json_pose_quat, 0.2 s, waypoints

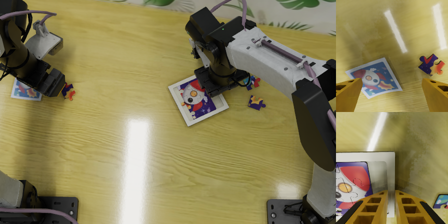R 294 -106 15, -1 -1 -100, 44 -90 1, 8. L 306 318 34, 1 -1 -100, -47 -88 0, 84. Camera -6 -9 857, 27 2 -96, 1 -100 -2
{"right": {"position": [0.294, -0.106, 0.015], "rotation": [0.005, 0.974, 0.226, -0.008], "gripper": 0.008}, "left": {"position": [0.306, 0.318, 0.034], "rotation": [0.002, 0.970, -0.243, 0.006], "gripper": 0.084}}

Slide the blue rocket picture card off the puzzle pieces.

{"right": {"rotation": [0.006, 0.974, 0.226, -0.009], "gripper": 0.000}, "left": {"position": [0.299, 0.294, 0.042], "rotation": [-0.002, 0.932, -0.363, 0.009]}}
